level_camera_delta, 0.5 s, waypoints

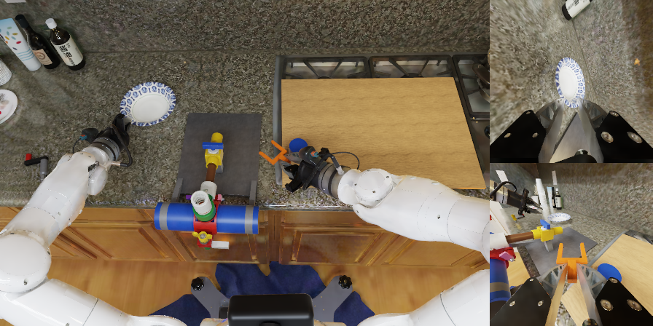R 49 882 496, -62 50 61, 70 -1 71, 13. L -411 922 664, 7 52 85, 38 -80 46, 24. Camera 1031, -6 87 49, 100 7 0

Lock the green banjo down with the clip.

R469490458499476501487 L474545524506484496499
